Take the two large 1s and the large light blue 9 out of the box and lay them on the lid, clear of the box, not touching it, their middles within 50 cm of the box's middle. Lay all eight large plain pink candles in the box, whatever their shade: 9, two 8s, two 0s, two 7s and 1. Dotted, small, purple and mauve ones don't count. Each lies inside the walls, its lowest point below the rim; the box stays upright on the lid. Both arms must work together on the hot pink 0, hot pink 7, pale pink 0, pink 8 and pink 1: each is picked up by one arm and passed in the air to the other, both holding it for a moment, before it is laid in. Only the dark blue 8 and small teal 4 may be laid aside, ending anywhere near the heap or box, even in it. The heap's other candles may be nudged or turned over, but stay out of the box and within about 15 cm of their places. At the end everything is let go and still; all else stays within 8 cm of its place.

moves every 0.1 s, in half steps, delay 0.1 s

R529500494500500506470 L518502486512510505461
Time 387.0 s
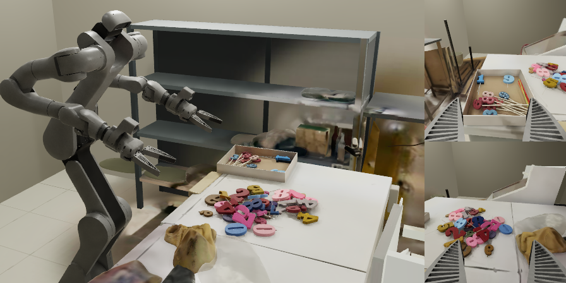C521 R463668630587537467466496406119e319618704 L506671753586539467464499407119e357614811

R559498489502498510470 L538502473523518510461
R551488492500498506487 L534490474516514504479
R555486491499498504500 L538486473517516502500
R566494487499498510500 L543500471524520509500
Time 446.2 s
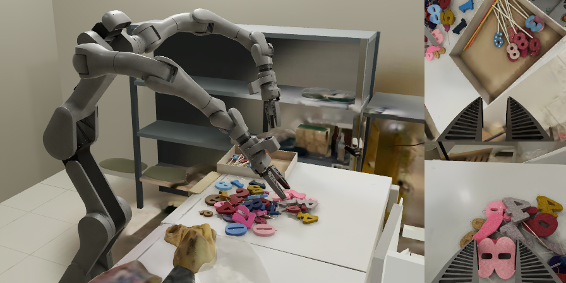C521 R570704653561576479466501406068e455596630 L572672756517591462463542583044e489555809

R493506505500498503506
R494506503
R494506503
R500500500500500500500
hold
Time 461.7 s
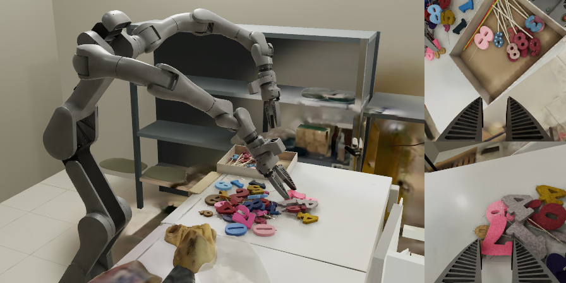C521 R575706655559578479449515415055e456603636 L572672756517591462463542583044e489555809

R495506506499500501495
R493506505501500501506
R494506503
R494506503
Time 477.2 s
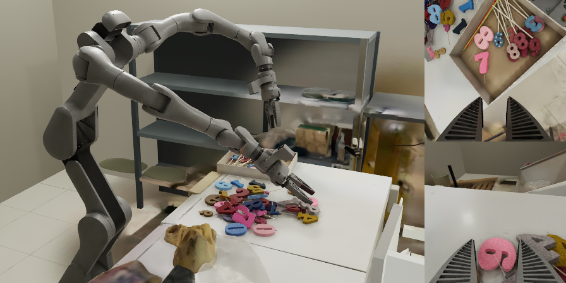C521 R593704643578558477472500404076e450621639 L572672756517591462463542583044e489555809

R490506502
R492504500
R492506500
R490506502
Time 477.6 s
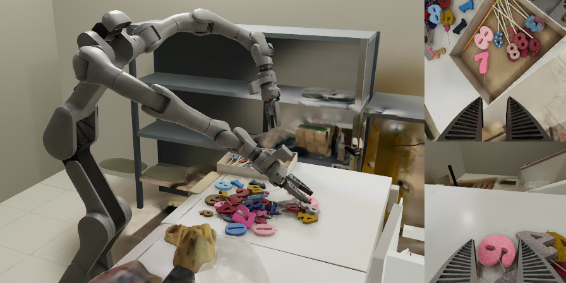C521 R591705643578558477472500404076e449621637 L572672756517591462463542583044e489555809

R489508503
R493508502
R494510500501500501496
R494514500
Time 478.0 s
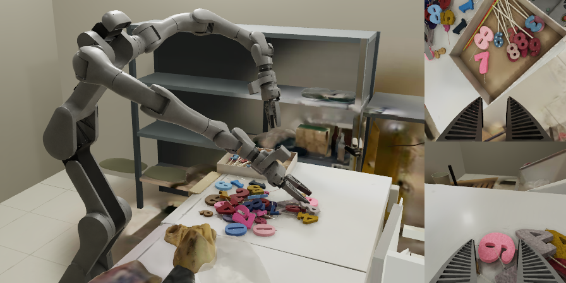C521 R590705644578558477472500404075e449621636 L572672756517591462463542583044e489555809

R496518502
R496514502500500500492
R497510503500500500495
R497508503501500501492
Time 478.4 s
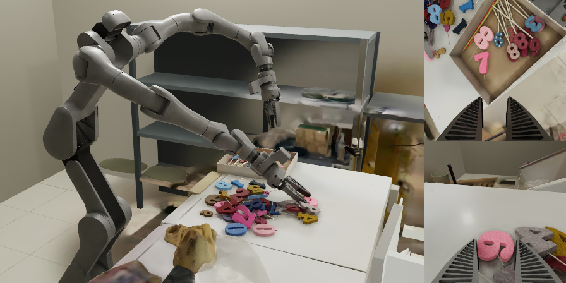C521 R590707643578558477472500404066e449621637 L572672756517591462463542583044e489555809

R497506503501500501492
R497506503501500501492
R497506503501500501492
R497506503501500501495
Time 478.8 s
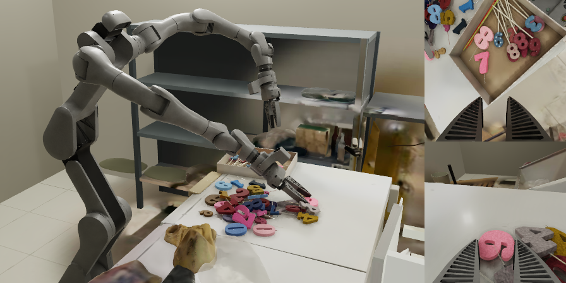C521 R590707643578558477472500404062e449622637 L572672756517591462463542583044e489555809

R497506503501500501495
R497506503501500501506
R499506501
R499506501
